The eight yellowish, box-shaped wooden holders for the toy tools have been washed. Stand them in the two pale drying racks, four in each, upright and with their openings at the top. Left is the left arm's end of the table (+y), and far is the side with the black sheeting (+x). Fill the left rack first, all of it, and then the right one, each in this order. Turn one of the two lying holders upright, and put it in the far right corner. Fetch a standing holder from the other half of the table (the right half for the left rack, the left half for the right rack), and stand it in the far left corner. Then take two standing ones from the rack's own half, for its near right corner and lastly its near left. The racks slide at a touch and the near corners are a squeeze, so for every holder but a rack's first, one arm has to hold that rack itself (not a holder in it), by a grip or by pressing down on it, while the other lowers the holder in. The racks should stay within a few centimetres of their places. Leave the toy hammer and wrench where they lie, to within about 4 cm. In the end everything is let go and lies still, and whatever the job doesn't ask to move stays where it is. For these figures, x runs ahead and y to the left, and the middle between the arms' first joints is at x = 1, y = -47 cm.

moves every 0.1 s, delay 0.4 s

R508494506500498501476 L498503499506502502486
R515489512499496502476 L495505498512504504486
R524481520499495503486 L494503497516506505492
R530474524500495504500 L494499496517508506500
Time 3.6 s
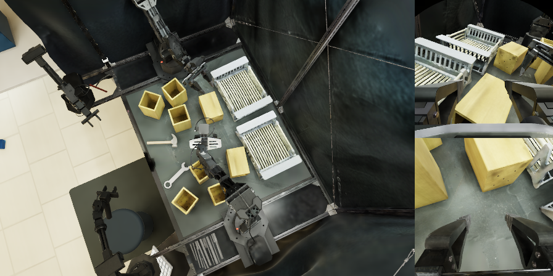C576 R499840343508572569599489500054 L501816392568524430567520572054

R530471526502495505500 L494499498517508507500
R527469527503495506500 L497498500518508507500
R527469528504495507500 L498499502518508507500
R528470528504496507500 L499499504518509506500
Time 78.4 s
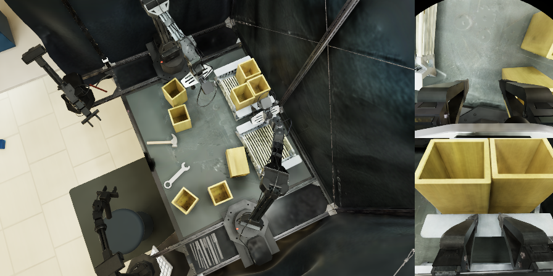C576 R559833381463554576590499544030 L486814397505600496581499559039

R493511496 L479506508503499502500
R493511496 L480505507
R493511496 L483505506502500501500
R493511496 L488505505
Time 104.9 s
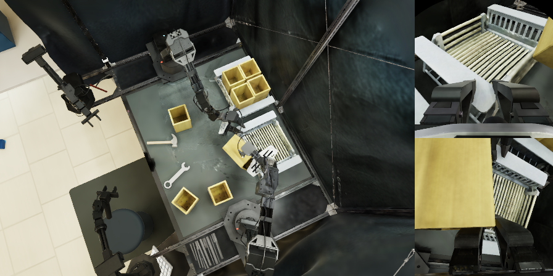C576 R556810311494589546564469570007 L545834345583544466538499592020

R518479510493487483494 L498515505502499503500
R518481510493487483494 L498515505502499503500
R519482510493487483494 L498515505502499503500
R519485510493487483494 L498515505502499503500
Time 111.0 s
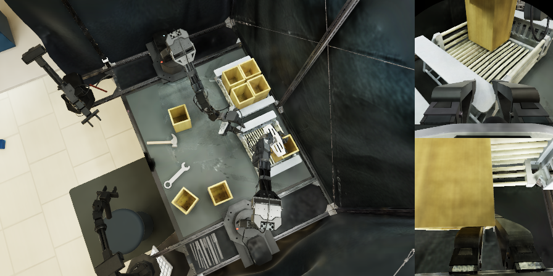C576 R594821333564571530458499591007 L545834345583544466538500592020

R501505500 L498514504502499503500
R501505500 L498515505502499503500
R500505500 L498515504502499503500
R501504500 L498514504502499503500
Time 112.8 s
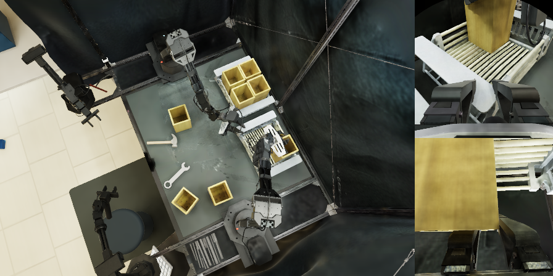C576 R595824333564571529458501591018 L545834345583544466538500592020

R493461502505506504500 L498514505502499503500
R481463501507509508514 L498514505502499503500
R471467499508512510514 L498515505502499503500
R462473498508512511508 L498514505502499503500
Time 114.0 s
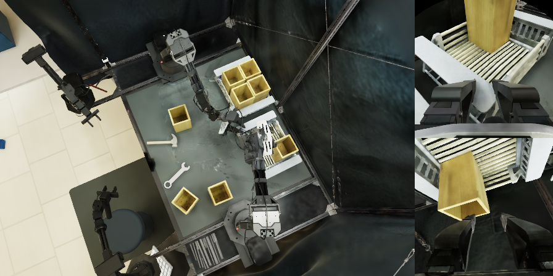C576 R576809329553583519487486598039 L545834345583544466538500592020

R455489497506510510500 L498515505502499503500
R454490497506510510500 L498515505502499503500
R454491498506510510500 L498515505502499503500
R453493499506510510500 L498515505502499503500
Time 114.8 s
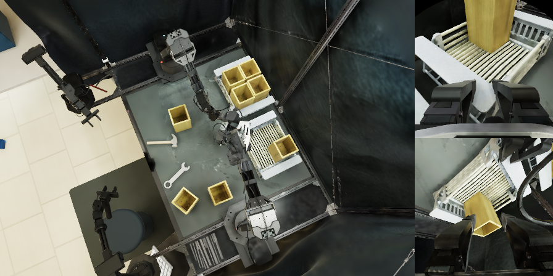C576 R547805325539591517518475595039 L545834345583544466538500592020

R453498508505509510500 L498513504502499502500
R453498509505510510500 L498515505502499503500
R454498510505510510500 L498514504502499503500
R453498511505510510500 L498514504502499503500
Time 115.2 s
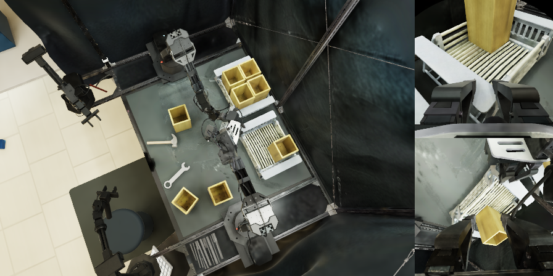C576 R530805325529594517535473590039 L545834345583544466538500592020

R453499511505510510500 L498515505502499503500
R453499512505510510500 L498515505502499503500
R454498513505510511500 L498515505502499503500
R454498514505510511500 L498515505502500503500
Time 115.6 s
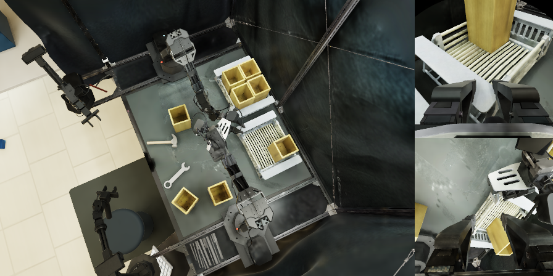C576 R518806328523596518548473584039 L545834345583544466538500592020

R454498514506510511500 L498515505502499503500
R454498515506510510500 L498515505502499503500
R454497516506509511500 L498514505502499503500
R455498518506510511500 L498515505502499503500
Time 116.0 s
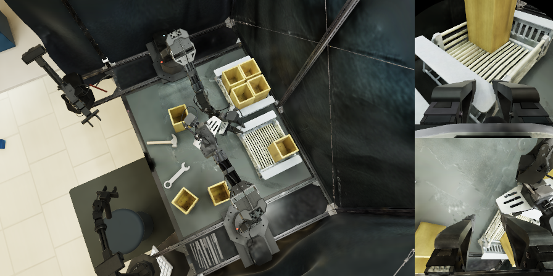C576 R503807332515597519561476576039 L545834345583544466538500592020

R456498520506510511500 L498514505502499503500
R456497521506510511500 L498515505502499503500
R458498522506510511500 L498514505502499503500
R457497522506510512500 L498515505502499503500
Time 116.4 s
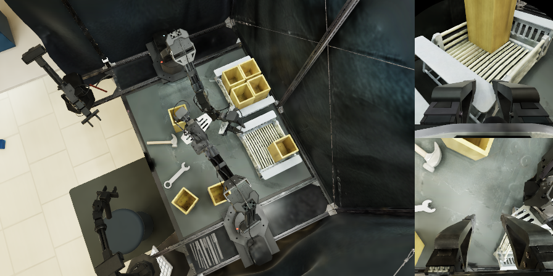C576 R490809337507597522573480566039 L545834345583544466538500592020

R458497523507510512500 L497514504502500503500
R459498523507510512500 L498515505502499503500
R461497521506509511500 L498514505502499503500
R470494515505506509500 L498514504502499503500
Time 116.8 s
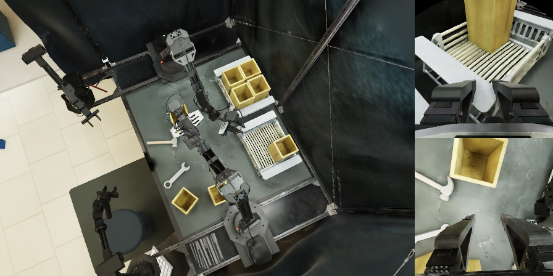C576 R477812345500597526583485554039 L545834345583544466538500592020

R476493512505505508500 L498515505502499503500
R478492511505505507500 L498515505502499503500
R478493510505504507500 L498514504502499503500
R480492508504503506500 L498514505502499503500
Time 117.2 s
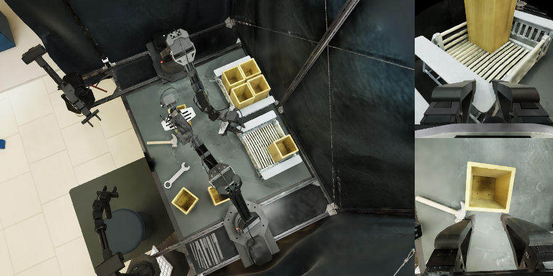C576 R466815353494595531590492543039 L545834345583544466538500592020

R483488505504502505500 L498515505502499503500
R486489504503502505500 L498514505502499503500
R487489503503502505500 L498515505502499503500
R486490503504502505500 L498515505502499503500
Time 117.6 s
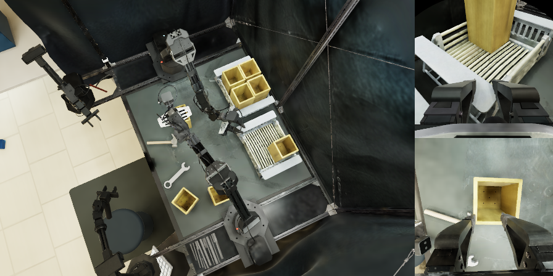C576 R461817357491594534592496538039 L545834345583544466538500592020

R486489504504502505500 L498515505502499503500
R485489503504502505500 L498515505502499503500
R487487503504501504500 L498514504502499503500
R490487501503501503500 L498514505502499503500
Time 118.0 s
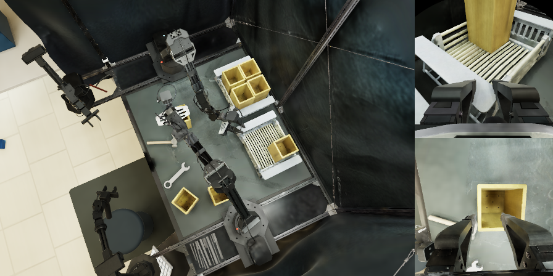C576 R458818359489593535594498535039 L545834345583544466538500592020

R491485500503500503500 L498515505502499503500
R493484499503500503500 L498514504502499503500
R493485499503500503500 L498515505502499503500
R493485499503500503500 L498514504502499503500
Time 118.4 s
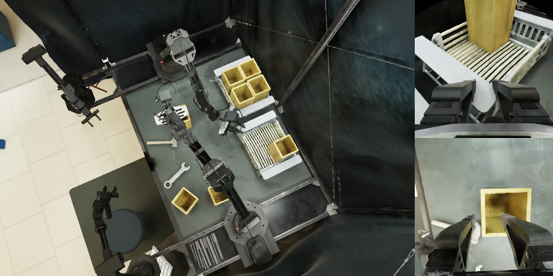C576 R456819360488593536594499533039 L545834345583544466538500592020

R493485499503500503500 L498515505502499503500
R494486498502499502500 L497515504502500503500
R496487500 L498515505502499503500
R498489500 L498515505502499503500
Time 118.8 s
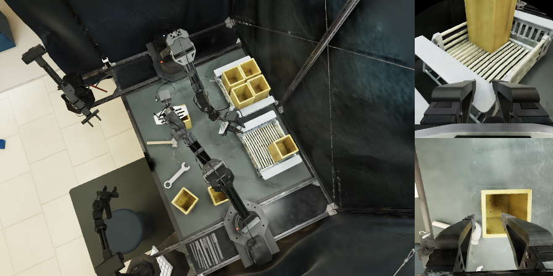C576 R456819360488592536595500533039 L545834345583544466538500592020

R500493500 L498515505502499503500
R501496500 L498515505502499503500
R501496500 L498515505502499503500
R501496501 L498515505502499503500
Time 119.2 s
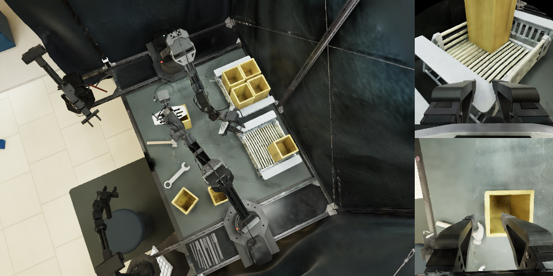C576 R454817360486592537594500533039 L545834345583544466538500592020

R501498501 L498515505502499503500
L498515505502499503500
L498515505502500503500
L498515505502499503500
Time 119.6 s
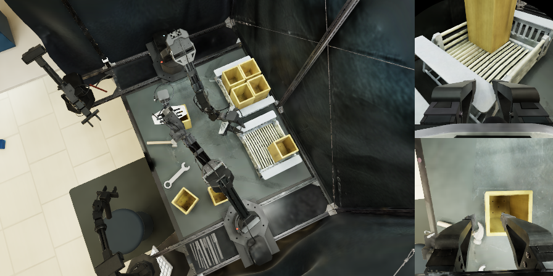C576 R454816360486591538594501533039 L545834345583544466538500592020

R501513501500501501500 L497515504502499503500
R502526502500502501500 L498515505502499503500
R502536501 L497514504502499503500
R502538500 L498515505502499503500
R502538500 L498515505502499503500
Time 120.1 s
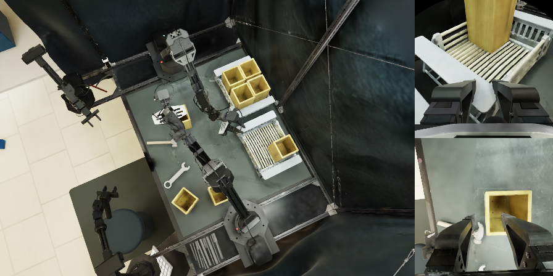C576 R454816360486591538594501533039 L545834345583544466538500592020

R503539500 L498514504502499503500
R503528500 L498514504502499503500
R503519500 L498515505502499503500
R504512500 L498515505502499503500
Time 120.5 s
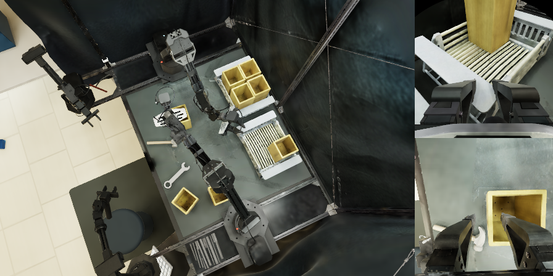C576 R453826360485591538594502533039 L545834345583544466538500592020

R504510500 L498515505502499503500
R504508500 L498515505502500503500
R504507500 L498515505502500503500
R503506500499501499461 L497514504502500503500
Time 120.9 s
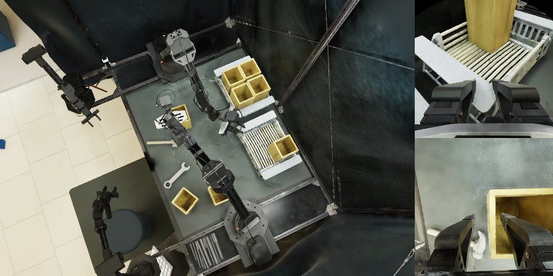C576 R453832360484591539594502533039 L545834345583544466538500592020

R504507500499501499461 L497514504502499503500
R504507500499501499475 L497514504502499503500
R502506499499501499494 L497514504502499503500
R502506499499501499494 L498514504502499503500
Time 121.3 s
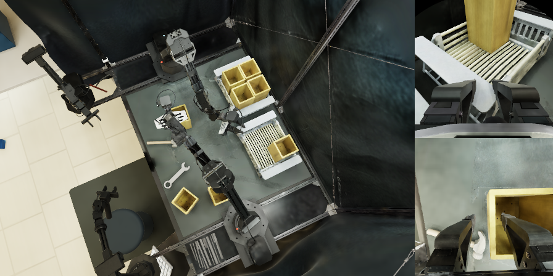C576 R453833360484591539594502533032 L545834345583544466538500592020

R502506499499501499494 L498514504502499503500
R502493499 L498515505502499503500
R501482498 L498515505502499503500
R500465499 L498515505502499503500
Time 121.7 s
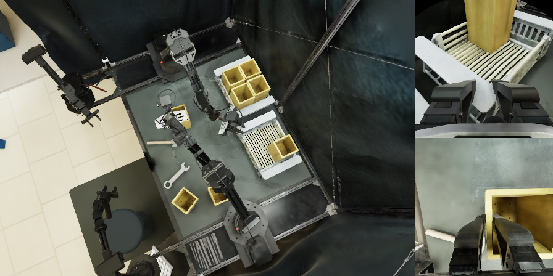C576 R453833360485591540595502532007 L545834345583544466538500592020

R498449502 L498515505502499503500
R498460503 L498515505502499503500
R498477503 L498514504502499503500
R498490503 L498515505502500503500
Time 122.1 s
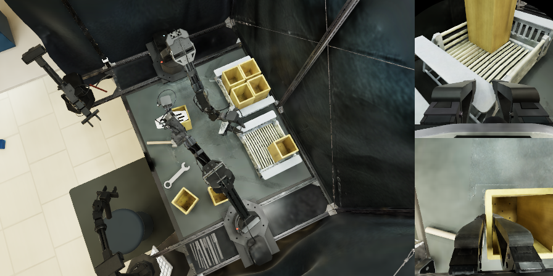C576 R454831359487592537595501531007 L545834345583544466538500592020

R498495503 L498515505502499503500
R498495502 L498514504502500503500
R497495502 L498515505502499503500
R498496502 L497514504502499503500
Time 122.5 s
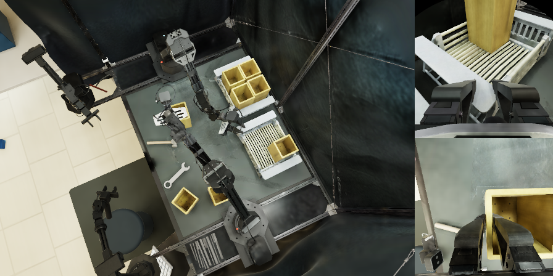C576 R454821359487592538595501530007 L545834345583544466538500592020

R499498502 L498514505502499503500
L498514504502499503500
L498514504502499503500
L498515505502499503500
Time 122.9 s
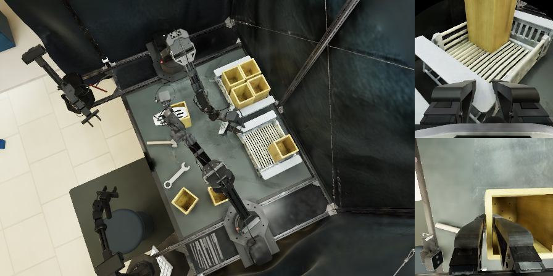C576 R454820360486591538595501531007 L545834345583544466538500592020

L498515505502499503500
L498515505502499503500
L498515505502500503500
R502494491 L498515505502500503500
R504487483499499500494 L498514505502499503500
R506476473 L497514504502499503500
R506465468 L497514504502499503500
R507463464502498503494 L497515504502499503500
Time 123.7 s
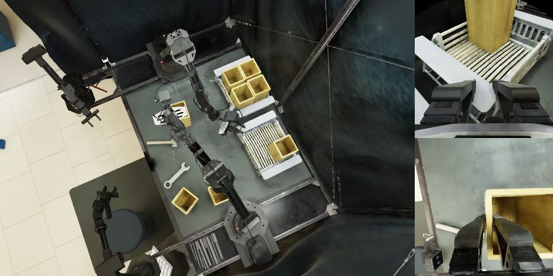C576 R454820360486591538595501531007 L545834345583544466538500592020

R509466465501498502494 L498514504502499503500
R512468466 L498515505502499503500
R514469467 L498514504502499503500
R517471467500500501494 L498514504502499503500
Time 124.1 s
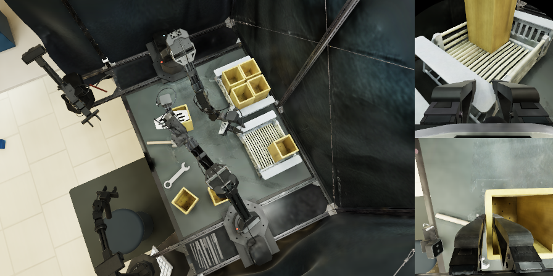C576 R457815353487592537595501532007 L545834345583544466538500592020

R518471468501499501494 L498514504502499503500
R520472469 L498515505502499503500
R522473470 L498515505502499503500
R525475472 L498515505502499503500
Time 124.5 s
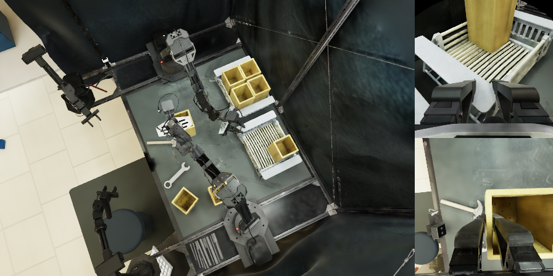C576 R461805342485592537594501534007 L545834345583544466538500592020

R526476474 L498515505502500503500
R528478476500499500494 L498515505502500503500
R531479478 L498515505502499503500
R533481481 L497514504502499503500
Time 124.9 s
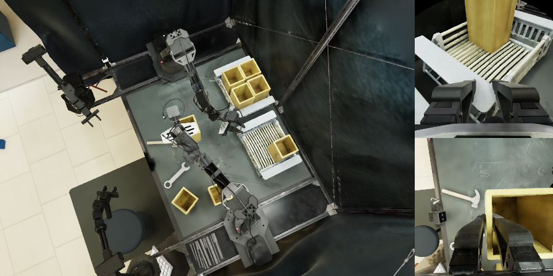C576 R468796333484591538594502534007 L545834345583544466538500593020

R536482484499500500494 L497514504502499503500
R537485485 L497515505502499503500
R538487485 L498515504502499503500
R537489486 L498514504502499503500
